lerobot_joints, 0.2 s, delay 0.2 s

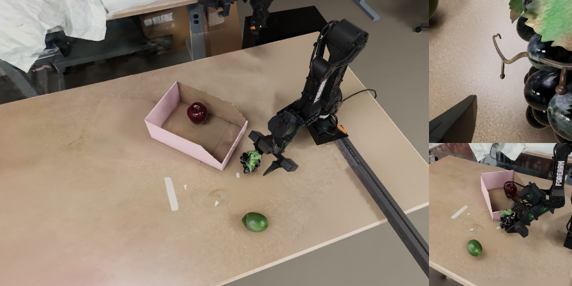R joints 19 103 7 52 -6 3, 263 106 49, 64 31 -70, 34 -93 -10, 51. Camera 535 447 878, -16 -50 -85, -95 31 0
{"j1.pos": 18.6, "j2.pos": 103.2, "j3.pos": 7.0, "j4.pos": 51.7, "j5.pos": -5.5, "j6.pos": 3.5, "grip.pos": 63}

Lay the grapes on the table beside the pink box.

{"j1.pos": 17.4, "j2.pos": 101.1, "j3.pos": 6.6, "j4.pos": 45.8, "j5.pos": -6.9, "j6.pos": 4.3, "grip.pos": 65}
